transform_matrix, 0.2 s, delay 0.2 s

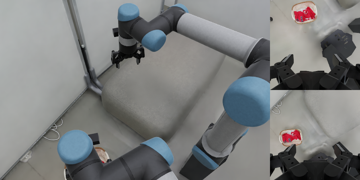R 518 -217 880, 2 2 -100, -63 -78 -3, 85. L 329 247 903, 0 1 -100, -68 -73 -1, 85. Camera 124 305 1677, 30 -45 -84, -83 -56 0
right matrix: 0.778 -0.628 0.024 0.518 -0.628 -0.778 0.021 -0.217 0.006 -0.032 -0.999 0.880; gripper: 0.085
left matrix: 0.732 -0.681 0.000 0.329 -0.681 -0.732 0.012 0.247 -0.008 -0.008 -1.000 0.903; gripper: 0.085

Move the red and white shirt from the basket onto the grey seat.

right matrix: 0.798 -0.601 0.038 0.660 -0.602 -0.797 0.037 -0.136 0.008 -0.052 -0.999 0.786
left matrix: 0.732 -0.681 -0.001 0.329 -0.681 -0.732 0.012 0.247 -0.008 -0.008 -1.000 0.903
